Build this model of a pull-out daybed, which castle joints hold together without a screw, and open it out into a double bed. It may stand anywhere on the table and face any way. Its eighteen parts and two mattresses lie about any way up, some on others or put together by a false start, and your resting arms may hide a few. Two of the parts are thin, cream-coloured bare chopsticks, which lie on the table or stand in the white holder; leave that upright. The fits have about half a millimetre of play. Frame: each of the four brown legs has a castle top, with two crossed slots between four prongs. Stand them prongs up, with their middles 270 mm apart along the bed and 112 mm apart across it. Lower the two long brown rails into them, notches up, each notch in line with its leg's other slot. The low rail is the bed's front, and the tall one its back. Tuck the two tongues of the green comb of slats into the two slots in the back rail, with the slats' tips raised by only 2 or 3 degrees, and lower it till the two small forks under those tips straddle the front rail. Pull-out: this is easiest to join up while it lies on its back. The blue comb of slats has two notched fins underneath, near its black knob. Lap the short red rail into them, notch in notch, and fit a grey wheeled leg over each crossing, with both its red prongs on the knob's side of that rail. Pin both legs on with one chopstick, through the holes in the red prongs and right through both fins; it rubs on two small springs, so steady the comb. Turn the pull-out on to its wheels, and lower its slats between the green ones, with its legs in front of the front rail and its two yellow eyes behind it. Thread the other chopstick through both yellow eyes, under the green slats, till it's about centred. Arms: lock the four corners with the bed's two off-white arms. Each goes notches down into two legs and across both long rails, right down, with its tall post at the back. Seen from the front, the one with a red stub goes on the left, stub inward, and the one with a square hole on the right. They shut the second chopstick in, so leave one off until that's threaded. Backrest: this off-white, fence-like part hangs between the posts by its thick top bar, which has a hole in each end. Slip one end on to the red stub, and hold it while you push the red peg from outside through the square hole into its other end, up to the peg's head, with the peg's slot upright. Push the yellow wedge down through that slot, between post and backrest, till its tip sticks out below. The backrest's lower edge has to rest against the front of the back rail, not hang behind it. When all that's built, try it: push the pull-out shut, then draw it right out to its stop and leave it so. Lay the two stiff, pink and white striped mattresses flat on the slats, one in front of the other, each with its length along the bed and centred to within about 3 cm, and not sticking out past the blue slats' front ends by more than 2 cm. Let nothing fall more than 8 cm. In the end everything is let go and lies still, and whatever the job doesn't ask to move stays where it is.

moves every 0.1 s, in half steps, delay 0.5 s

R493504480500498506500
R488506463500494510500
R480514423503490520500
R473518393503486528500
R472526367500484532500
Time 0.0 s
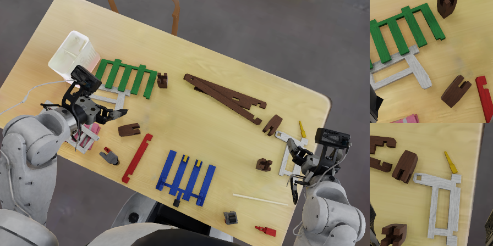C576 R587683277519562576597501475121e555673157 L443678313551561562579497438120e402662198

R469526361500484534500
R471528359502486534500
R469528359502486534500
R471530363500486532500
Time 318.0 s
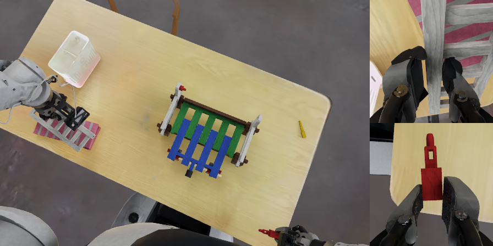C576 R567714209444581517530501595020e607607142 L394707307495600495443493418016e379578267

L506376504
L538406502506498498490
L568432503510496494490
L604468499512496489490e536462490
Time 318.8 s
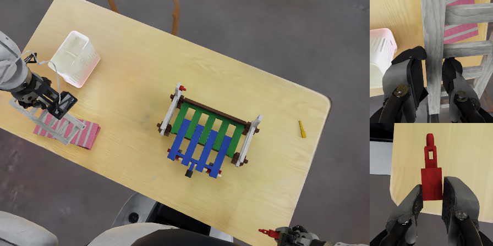C576 R567714209444581517530501595020e607607142 L401674307498600497445496416016e389553258

L636504496514496489490
L634504496514498489490
L634504494514498489490
L634504494514496489490
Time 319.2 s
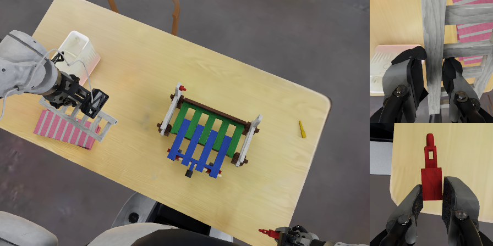C576 R567714209444581517530501595020e607607142 L427672308506599509450511414016e396549259

L634504494514496489490
L634504494514498489490
L636504498514498489490
L636504500514496489490
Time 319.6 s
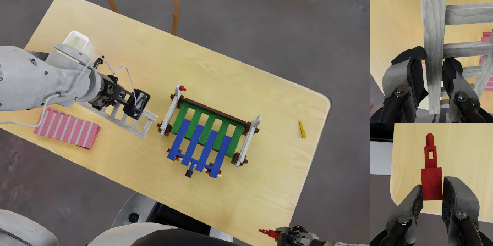C576 R567714209444581517530501595020e607607142 L454672309513597520456524414016e405550266

L636502498514496489490e586530532
L636502498514496489490e587534526
L636502498513494487490
L622514498514496489490
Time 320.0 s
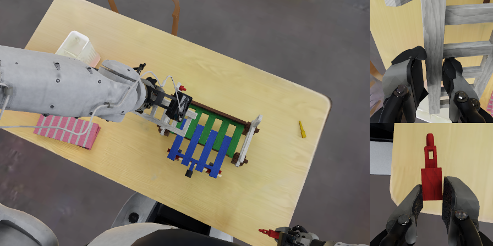C576 R567714209444581517530501595020e607607142 L481672309520593531462536415016e421552273

L608524499512496491490
L568546499506498496490
L536560500504498496490
L504560504
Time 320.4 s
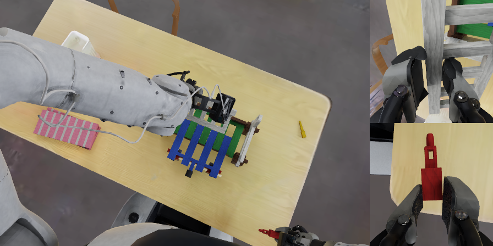C576 R567714209444581517530501595020e607607142 L508671310525587541469548418016e438558278

L492554502
L490536504
L492524502
L496510504
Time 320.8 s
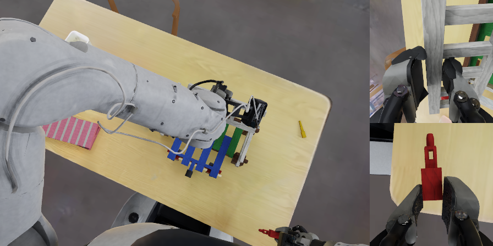C576 R567714209444581517530501595020e607607142 L524679310529583547473554420016e452566279

L498504502
hold
hold
hold
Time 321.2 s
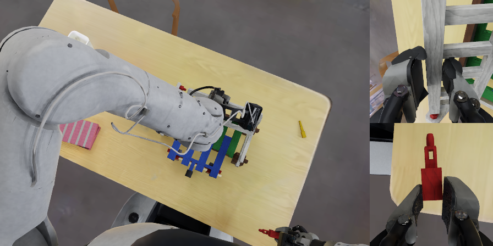C576 R567714209444581517530501595020e607607142 L523686310529583547474554420016e455571281

hold
L498502504
L496502504
L492500504
L490502504
L490502504
L490502502
L488502503
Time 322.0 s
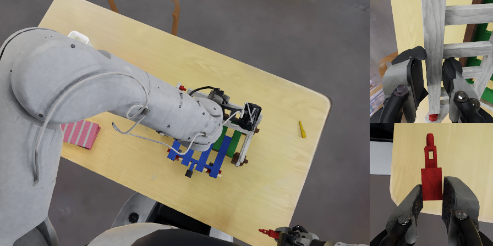C576 R567714209444581517530501595020e607607142 L523687310529583547474554420016e455572282

L490500502
L490500504
L492500502
L494500502
